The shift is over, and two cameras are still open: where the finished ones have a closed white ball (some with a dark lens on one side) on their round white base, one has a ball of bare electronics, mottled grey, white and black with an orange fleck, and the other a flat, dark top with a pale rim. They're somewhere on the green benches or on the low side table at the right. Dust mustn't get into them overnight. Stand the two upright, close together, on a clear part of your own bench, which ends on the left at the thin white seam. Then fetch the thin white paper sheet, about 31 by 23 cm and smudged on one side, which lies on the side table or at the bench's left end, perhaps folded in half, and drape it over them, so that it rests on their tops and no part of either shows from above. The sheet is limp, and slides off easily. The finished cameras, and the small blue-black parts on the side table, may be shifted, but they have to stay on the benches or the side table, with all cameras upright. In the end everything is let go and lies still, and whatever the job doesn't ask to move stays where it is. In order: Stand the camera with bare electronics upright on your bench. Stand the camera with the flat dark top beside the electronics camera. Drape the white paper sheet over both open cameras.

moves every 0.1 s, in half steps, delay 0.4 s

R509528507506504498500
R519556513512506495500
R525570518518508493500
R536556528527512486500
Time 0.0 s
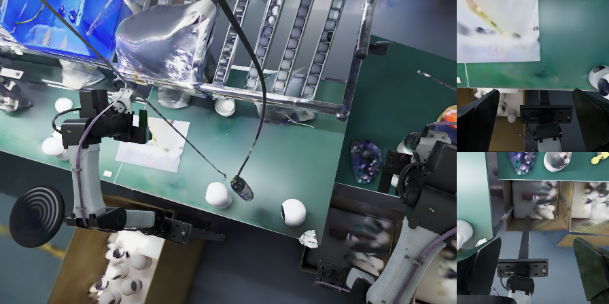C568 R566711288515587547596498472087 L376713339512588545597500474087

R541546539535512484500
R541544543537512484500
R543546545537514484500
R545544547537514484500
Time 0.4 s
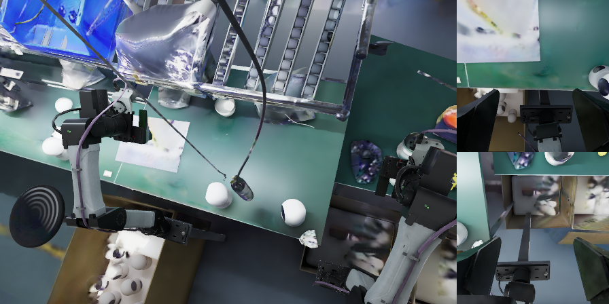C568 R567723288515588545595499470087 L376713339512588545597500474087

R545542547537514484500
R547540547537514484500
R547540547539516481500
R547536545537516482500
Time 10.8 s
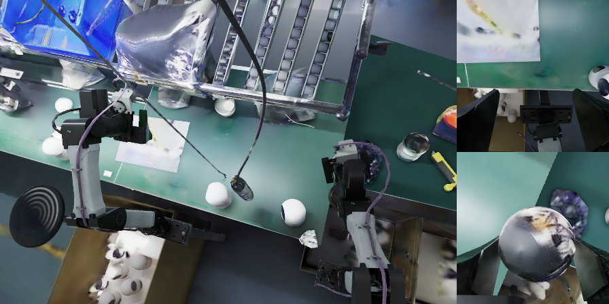C568 R539768320501559581599488508081 L376713340512588545597500474087

R417438541519474509490
R418442537517476509490
R418448533514474507490
R406452536514470507490
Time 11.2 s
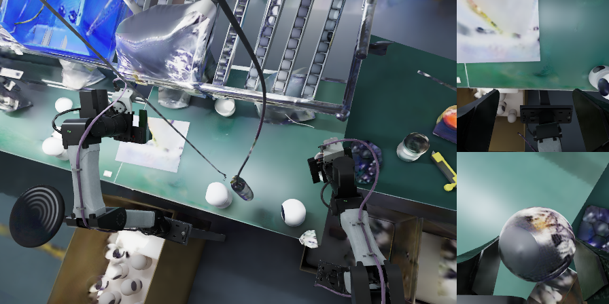C568 R523766323479556580597499526081 L376713340512588545597500474087

R418452529514474507490
R418452529516474507490
R416454532516472507490
R402454534516468505490
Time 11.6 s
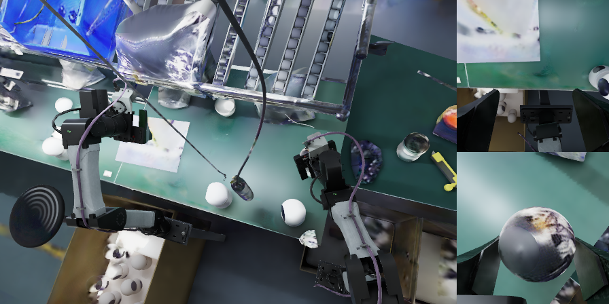C568 R511763327468555577593501538081 L376713340512588545597500474087

R418454529516472505490
R416452528516472507490
R414454528516470507490
R400456531514468507490
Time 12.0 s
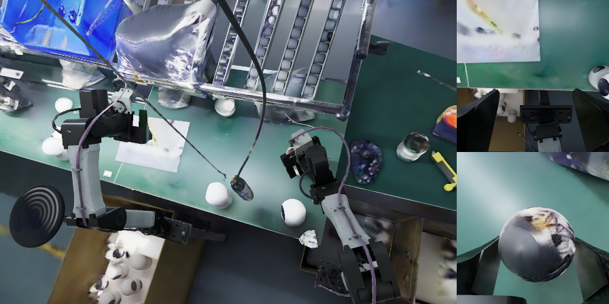C568 R499763329459555572588502548081 L376713340512588545597500474087

R415456524514472507490
R413456522514470507490
R411456524514470507490
R398458529514466507490
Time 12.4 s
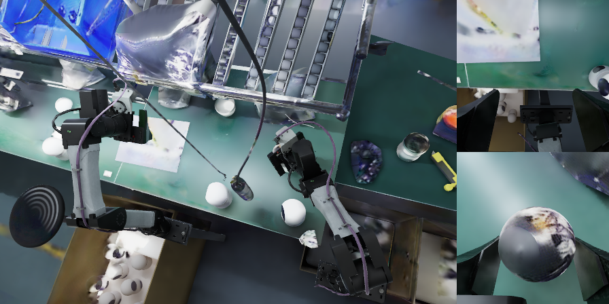C568 R488763332450555567581503559081 L376713340512588545597500474087

R413458520514470507490
R413458516512468507490
R411460518512468507490
R397460525512466507490
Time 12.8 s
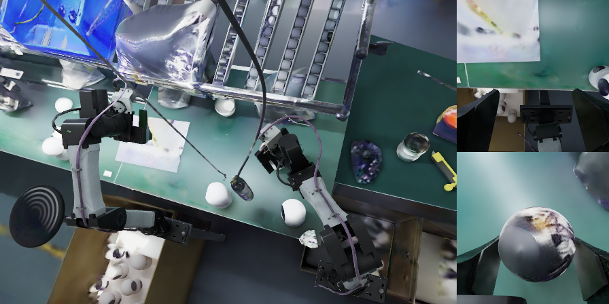C568 R476763335442554560573503568081 L376713340512588545597500474087

R415462516512470507490
R412462510510468507490
R410462510510466507490
R399462519511464509490
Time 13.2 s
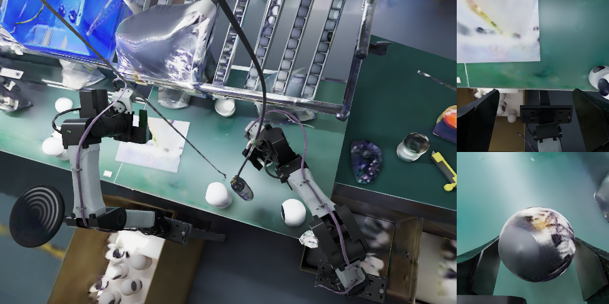C568 R464762338435554553564503576081 L376713340512588545597500474087

R416462509511470509490
R414466504509468509490
R410466504509466507490
R400464510509464507490
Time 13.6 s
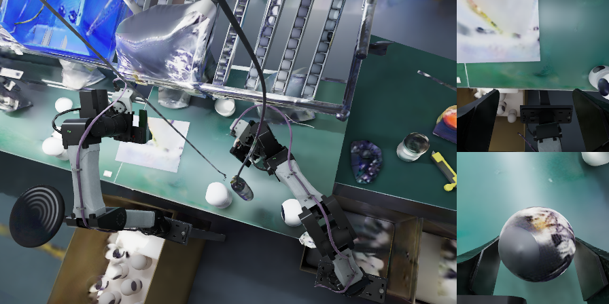C568 R454762341429554546556503583081 L376713340512588545597500474087

R418466503509468507490
R430478495507470508490
R439488492505474508490
R444490498505476508490
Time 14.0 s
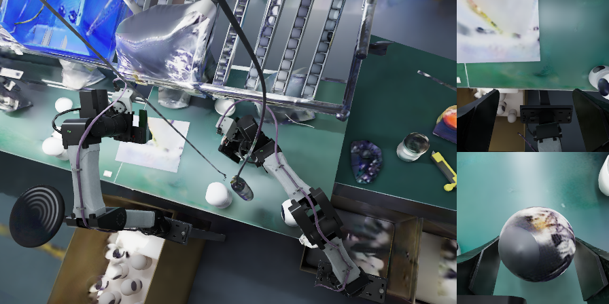C568 R440762345423553536544503590081 L376713340512588545597500474087

R452486495505478508490
R463486490507482508490
R473484490507486510490
R477484491509488509490
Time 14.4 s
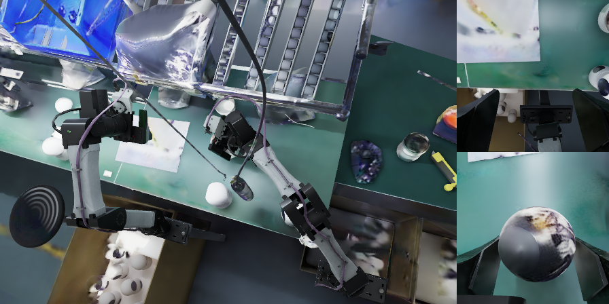C568 R431763346420552529535503594081 L376713340512588545597500474087

R477488491509488509490
R480494493509488509490
R480500493509490509490
R478502493509490509490
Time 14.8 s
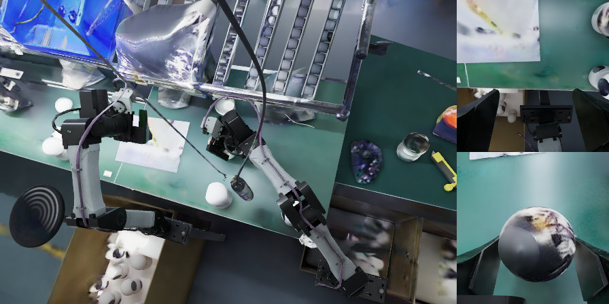C568 R428766346419553524531504595081 L376713340512588545597500474087

R476496496509490511490
R478494495509490509490
R480494495509490509490
R480494495507490510490
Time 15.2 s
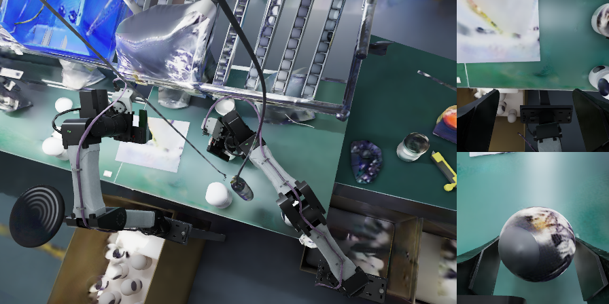C568 R428768346419554524530504595081 L376713340512588545597500474087

R480494495507490510490
R480494495507490510490
R482494495507492508490
R486494497506494506490
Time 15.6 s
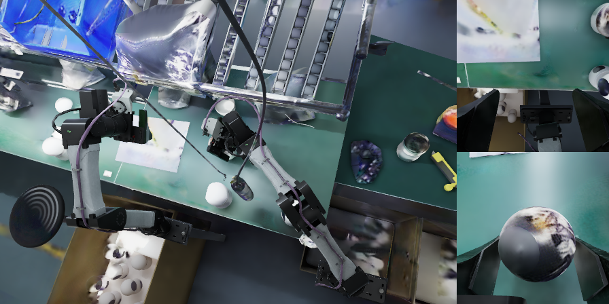C568 R427768346418553524530503595081 L376713340512588545597500474087

R490494497504496504490
R494494500
R498494502
R500494504
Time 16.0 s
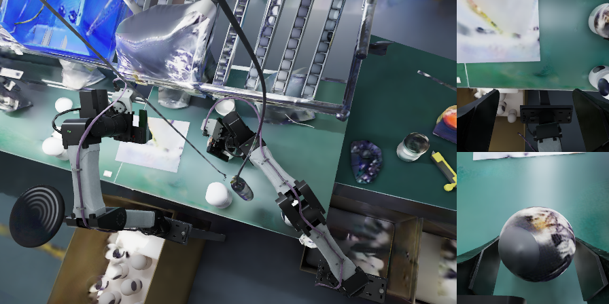C568 R426768346417550522527503596081 L376713340512588545597500474087

R502494504
R502494504
R500494504
R500494504
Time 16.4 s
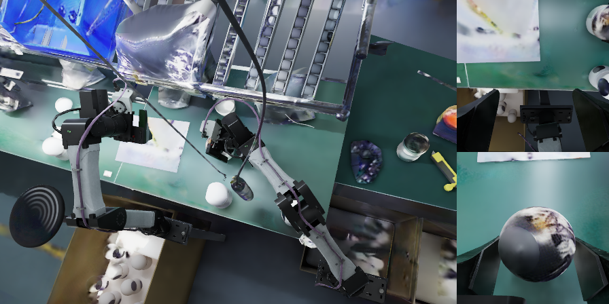C568 R425768345415549521525502597081 L376713340512588545597500474087

R500494504
R500494504
R502494504
R502494504
R500494504
R500494504
R500494504
R500494504
R500494504
R500494504
R500496502
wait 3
R502506500
R502512500
R502516500
R502522500
R502522500
R502522500
R502522498498500498514
R502522498498500498507
R502522498498500498506
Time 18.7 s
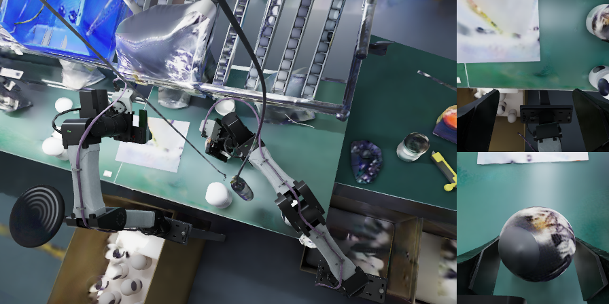C568 R424767345415548522525501597081 L376713340512588545597500474087

R504526494
R507530490494500496500
R507530490494500494500
R521520485492500495500
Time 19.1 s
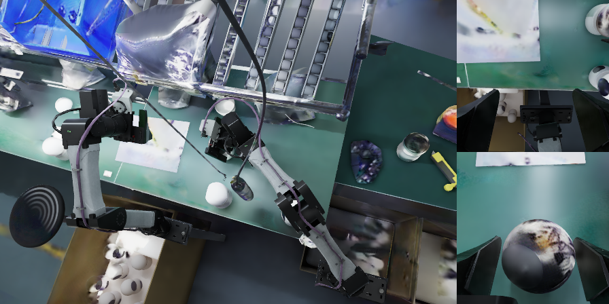C568 R424766346415547523525500597087 L376713340512588545597500474087

R535500484494500496500
R545484481496500496500
R551454479
R555402478
